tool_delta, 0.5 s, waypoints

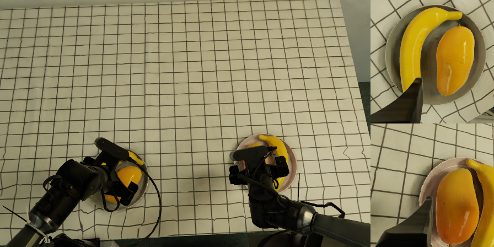R 189 862 198, 13 79 61, 96 -26 14, 89. L -183 836 143, 10 98 17, 87 0 -50, 100. Camera 972, 0 94 33, 100 0 0

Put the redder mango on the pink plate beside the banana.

R509504480501498500512 L500500500500500500501
